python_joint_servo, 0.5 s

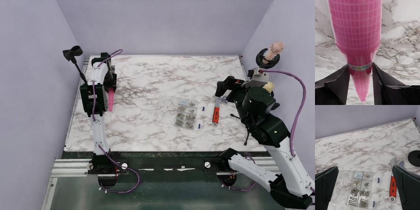R joints 33 46 72 -38 35 18, 243 -247 387, 99 -4 -15, -7 -98 -19, 87. L joints 2 137 122 -68 -1 0, 458 333 32, 12 3 -99, 6 -100 -2, 34. Camera -167 61 948, 49 -2 -87, -2 -100 1
right.servo_j([0.577, 0.802, 1.260, -0.660, 0.602, 0.321])
right.gripper.move(0.087)
left.servo_j([0.042, 2.400, 2.130, -1.187, -0.016, -0.005])
left.gripper.move(0.034)

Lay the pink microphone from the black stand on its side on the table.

left.servo_j([0.044, 2.412, 2.081, -1.142, 0.002, 0.001])
left.gripper.move(0.000)
